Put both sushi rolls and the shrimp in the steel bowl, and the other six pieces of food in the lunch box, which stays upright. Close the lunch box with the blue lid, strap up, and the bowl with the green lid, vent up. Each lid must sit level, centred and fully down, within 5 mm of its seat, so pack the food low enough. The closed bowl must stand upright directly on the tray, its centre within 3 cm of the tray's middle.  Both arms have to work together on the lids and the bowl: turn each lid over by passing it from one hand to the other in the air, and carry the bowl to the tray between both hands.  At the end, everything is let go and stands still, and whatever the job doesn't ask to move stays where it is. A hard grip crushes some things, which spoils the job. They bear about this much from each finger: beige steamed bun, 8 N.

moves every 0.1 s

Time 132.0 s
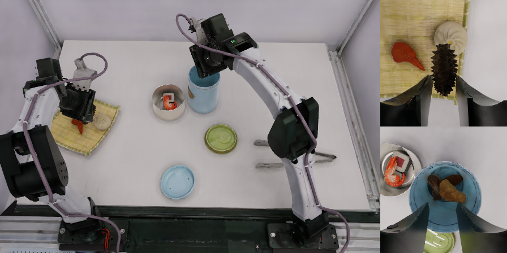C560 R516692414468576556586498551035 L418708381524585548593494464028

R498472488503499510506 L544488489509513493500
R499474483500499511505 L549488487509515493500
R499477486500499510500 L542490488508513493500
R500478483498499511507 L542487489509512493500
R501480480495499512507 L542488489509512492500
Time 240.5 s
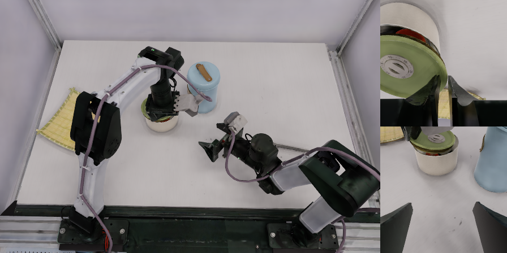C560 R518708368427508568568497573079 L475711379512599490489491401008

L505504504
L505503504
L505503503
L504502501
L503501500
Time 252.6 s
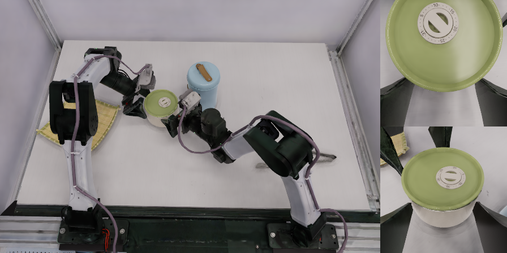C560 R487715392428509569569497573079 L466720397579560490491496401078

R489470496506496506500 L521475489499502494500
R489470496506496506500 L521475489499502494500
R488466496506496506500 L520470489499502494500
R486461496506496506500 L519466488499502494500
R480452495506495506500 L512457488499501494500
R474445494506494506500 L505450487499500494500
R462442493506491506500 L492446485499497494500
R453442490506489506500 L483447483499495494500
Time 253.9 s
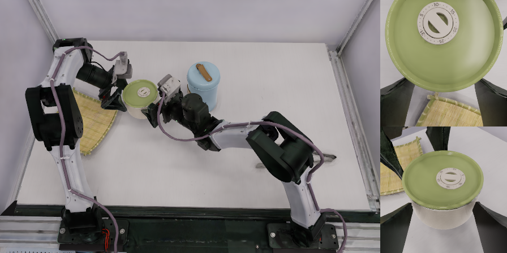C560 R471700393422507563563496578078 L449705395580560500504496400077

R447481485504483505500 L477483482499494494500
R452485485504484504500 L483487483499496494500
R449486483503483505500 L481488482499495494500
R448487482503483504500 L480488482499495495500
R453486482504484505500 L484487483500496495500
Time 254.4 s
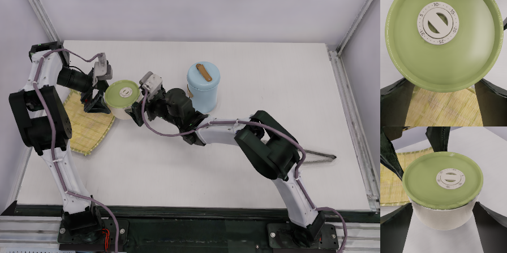C560 R458700393417507555555496583078 L436705393580560508513495401077

R449486480504483505500 L481487483500495495500
R448488478503483505500 L480489482500495495500
R454489479503484504500 L487489484499496495500
R451490477503484504500 L484491483499496495500
R449492475502483504500 L483493483498496495500
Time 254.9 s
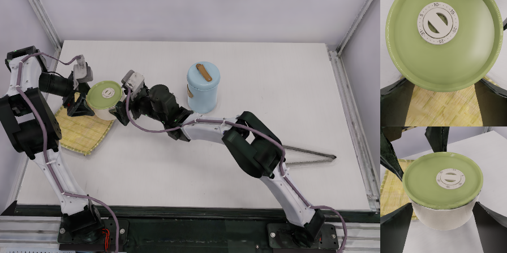C560 R443699393412506546546496589078 L421705391579559518525497403076

R443494475502482504500 L476495483498495496500
R441496473502481504500 L475497482497495495500
R455496472502484504500 L489497484497498495500
R460497473501486503500 L495499486496499494500
R465499473501487502500 L500501487495501494500
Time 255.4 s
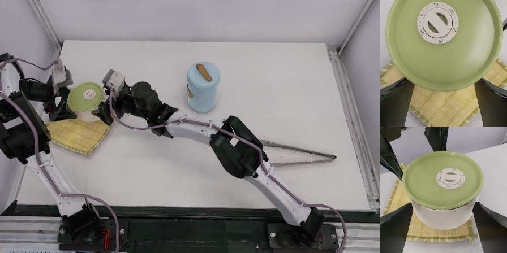C560 R429700392408505538538496593078 L407705389575560528534500406076

R463500473501487502500 L498502488495500493500
R470501472501488503500 L505502487494501493500
R472502471501488502500 L508502487493502493500
R474501471501488503500 L510501488494502493500
R473500471501488503500 L509501488494502493500
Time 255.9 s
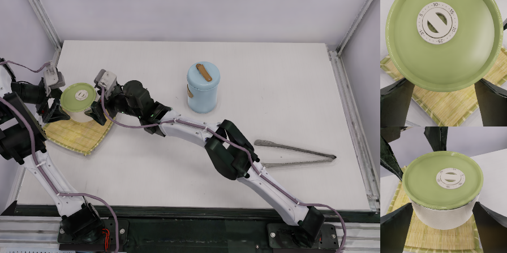C560 R422701393406505534534496594078 L400706388574560531537502407076

R474501470501488503500 L509502487493502492500
R475501470501489502500 L511502487493502492500
R475501470501489502500 L511501487493502492500
R475500469501488503500 L511500487493502493500
R477500470501489503500 L513499488493503493500
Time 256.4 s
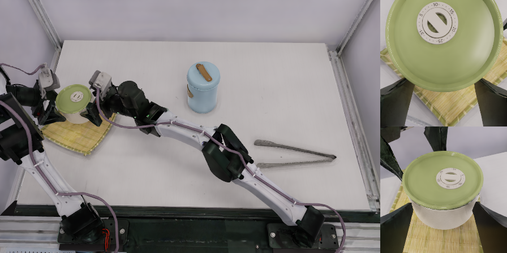C560 R418702393406505533532496594078 L397707388573559533539502408076

R480499470501489503500 L516499488493503493500
R483499470501490502500 L519499488493503492500
R484499469501490502500 L520499488493503492500
R484498469501490503500 L520499488493503492500
R484499469501490503500 L520499488493503492500
R484498469501490503500 L520499488493503492500
R484499470501490503500 L520499488493503492500
R484499469501490503500 L520499488493503492500
R483502468501490503500 L519502486493503492500
R483506467501490503500 L519506485493503492500
R481513465501490503500 L518514483493503492500
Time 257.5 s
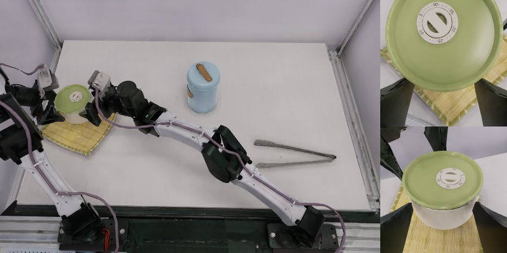C560 R418702393406505532532496595078 L396708388573559533539502408076

R481521463501490503500 L517523481493503492500
R481526464501490503500 L517527481493503492500
R481526466502490504500 L518527483493504493500
R482523468502491504500 L518523486494504493500
R483522468502491504500 L519522486493503492500
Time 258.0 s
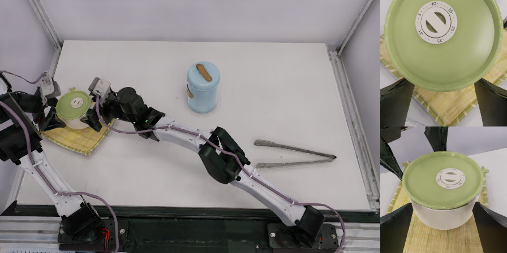C560 R417709391405506532531496595078 L395714386573560532539503408076

R483520468501491504500 L520521485492503491500
R483520468501491504500 L520521485492502490500
R484516469501491504500 L521517485492502490500
R484513468501491503500 L521515485492502490500
R486512470501491502514 L519512485492502490514
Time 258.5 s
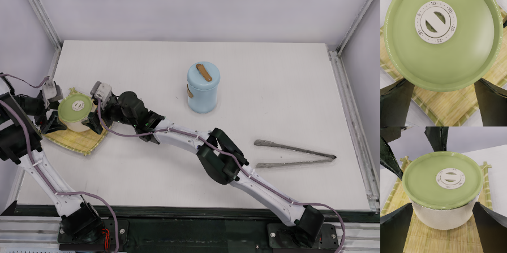C560 R416713391405505532531496595078 L395718386572561532538503408076

R488512473501492502500 L517509485493502491500
R492515477500493501500 L512508486494501493500
R497519484499495499495 L506507489496501496495
R500522489498496498495 L502506489496501497495
R502520493498497497495 L497507490497501499495
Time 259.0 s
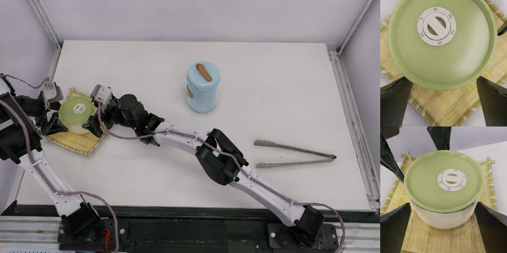C560 R416715390405506531531496595083 L395719385573560531538501407082

R507511491499496498500 L492502488497499499500
R513507489499496498500 L487497486497497499500
R520490487499496498500 L481483485497493498500
R523457490 L472470485498489500500
R519416495504498506500 L468453487499481501500
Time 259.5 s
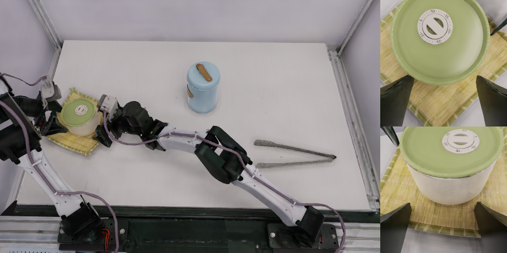C560 R422725385405517528528500596082 L397716382576558528539494408081

R511414499506499509500 L466459491501482503500
R509414500506499508500 L461446494504476506500
R500500500500500500500 L500500500500500500500
R500500500500500500500 L500500500500500500500
R500514501 L499514502502503501500
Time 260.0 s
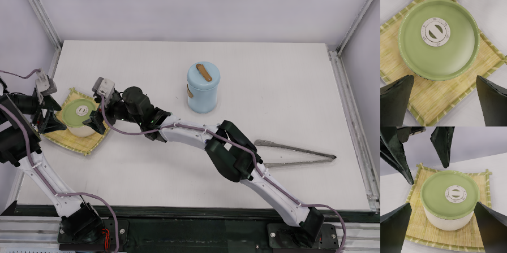C560 R422701385404506528528496596082 L397710381576556531544490411081

R503509503 L497517500
R503505504 L496515499
R503505504 L496515499
R503505504 L496515499
R503505504 L496515499
R502505503 L496515499
R501505501 L496515499
R501505500 L496512498
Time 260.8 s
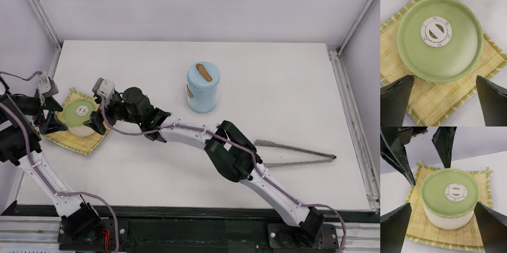C560 R422702385404506528528496596082 L398713382577556531543490410081

R501505500 L497507498
R501505500 L498502498
R501505500 L498501497
R501504500 L498501497
R500504500 L499500497
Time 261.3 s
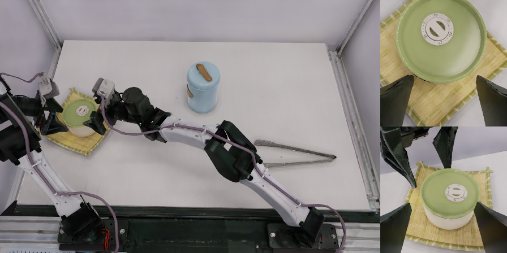C560 R422702385404506528528496596082 L397714382577556531543491410081

R501504500 L499500498
R500504500 L499499498
R501504500 L499498499
R500503500 L500498499
R500503500 L500498499
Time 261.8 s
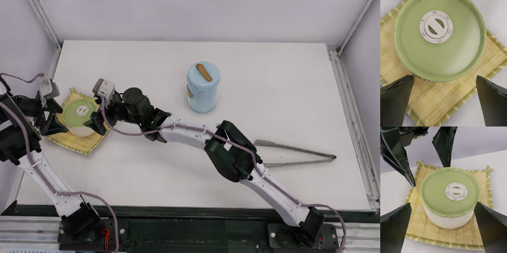C560 R422703385404507528528496596082 L397714382577557530542490410081

L500498500
L500498500
R503499499 L500495499500500502500
R506497498 L500493499500501504500
R514490496 L501486499501501508500
R520475495 L502478499502501513500
R524455495503500504500 L503468499502497516500
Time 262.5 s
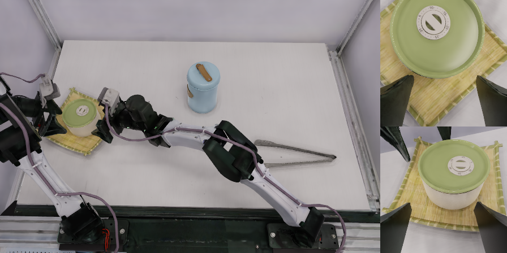C560 R426715382405516528528500596082 L396713380573561529542492410081

R524430497505500508500 L503462500501493517500
R515422500507500511500 L504469503501494513500
R510428500507499511500 L505474503498489511500
R508443499506499508500 L505478502496485509500
R507463497503499505500 L504484501496487507500
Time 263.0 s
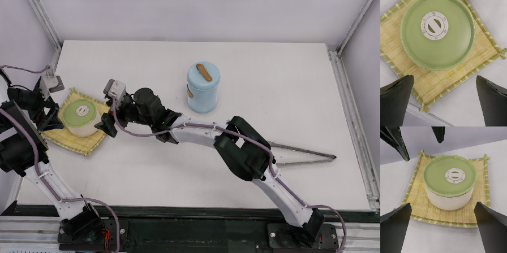C560 R431702382405511529529498596082 L398703379561572534552496415081

R506471498502499503500 L504477502498485508500
R504469499503499504500 L504476503499485508500
R504466500503499505500 L505479502498485507500
R504466500503499505500 L505479504499486507500
R504466500503499505500 L504482505499488506500
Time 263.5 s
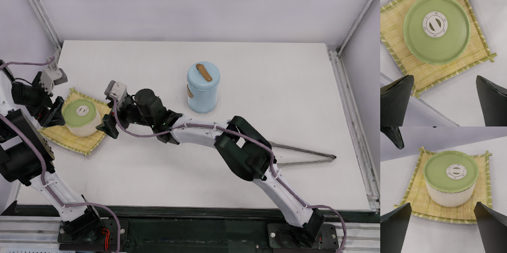C560 R432702381405511528528498596082 L399697377550578538564496424081

R503466501504500505500 L503485504499489505500
R501472500503500504500 L503486504500490505500
R500485499 L503487504501492504500
L503485505502492504500
R499509500 L503485505502492505500
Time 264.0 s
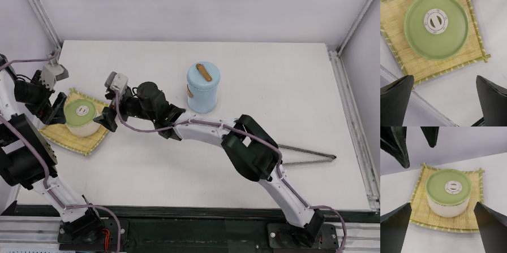C560 R433691382404505528528496596082 L400694376544581540572495431081

R498511500 L503487506503494504500
R499511500 L502489506504496504500
R499510500 L502491506504498503500
R499510500 L501492507504499503500
R499510500 L501492507504499503500
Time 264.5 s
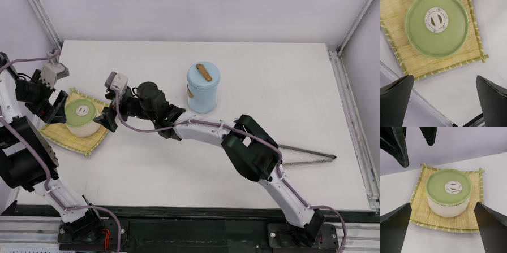C560 R433691382404505528528496596082 L400693376541582540575495434081

R499510500 L501492507504500503500
R499510500 L501492507504500502500
R499509500 L501493505504500502500
R499509500 L500495503
R499507500 L500498502
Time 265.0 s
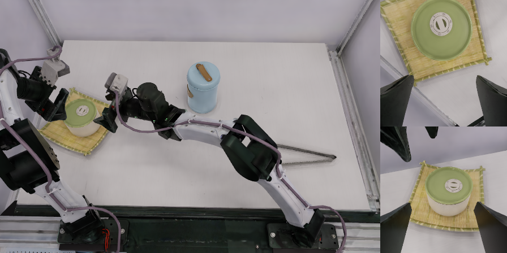C560 R433693382404506528528497596082 L401691378539581544575500434081

R499504500
L500502500
L500503499
R500498500 L501503499
R500497500 L501503499
R500497500 L500503499
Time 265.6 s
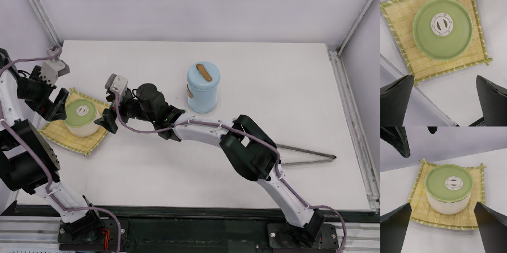C560 R433695382404507528528497596082 L401691378539581544575500434081

R500497501 L500502500
R500497501
R500497501
R500497500
R500497500
R500497500
R500497500
R500497501
R500497500
R500497500
R500497500
R500497501
R500497501
R500497501
R500497500
R500497500
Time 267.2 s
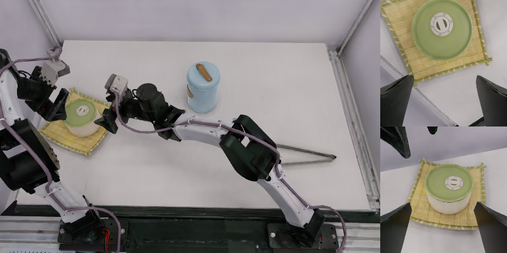C560 R433695382404507528528497596082 L401691378539581544575499434081

R500497500
R500498500
R500498500
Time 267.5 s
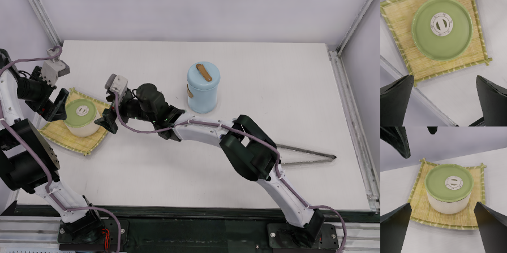C560 R433695382404507528528497596082 L401691378539581544575499434081

done
